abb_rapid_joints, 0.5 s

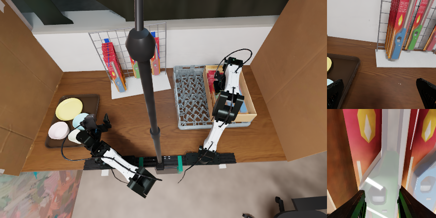R joints -19 116 112 -86 0 -17, 359 -380 180, 0 0 -100, -5 -100 0, 36. L joints 53 20 8 -1 50 2, 223 337 200, 99 6 -13, 7 -99 12, 91. Camera -186 -19 976, 49 -1 -87, -4 -100 -1
T_ROB_R: MoveAbsJ [-18.9,115.6,111.5,-86.4,-0.1,-17.2], vmax, fine, tool0;
T_ROB_R: g_MoveTo 35.9;
T_ROB_L: MoveAbsJ [52.9,19.6,8.0,-1.2,50.4,1.8], vmax, fine, tool0;
T_ROB_L: g_MoveTo 91.0;

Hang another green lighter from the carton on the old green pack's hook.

T_ROB_R: MoveAbsJ [-18.8,117.3,121.2,-92.0,-0.2,-16.7], vmax, fine, tool0;
T_ROB_R: g_MoveTo 0.0;
